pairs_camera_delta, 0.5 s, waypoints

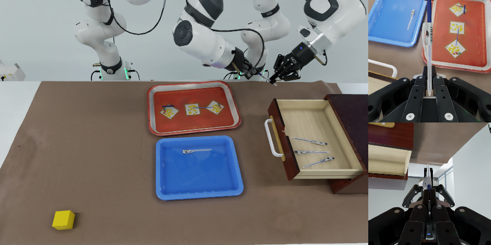R 256 -186 829, 76 16 63, -29 -78 55, 4. L 347 -167 900, -62 60 51, -27 -77 57, 9. Camera 875, 2 -59 -81

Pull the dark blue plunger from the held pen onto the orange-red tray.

R: position x=-30 y=-5 z=-19 rotation rx=-0.7 ry=-0.1 rz=+1.2 grip=-4 | L: position x=+9 y=+2 z=+10 rotation rx=+0.8 ry=+0.7 rz=-0.9 grip=-8
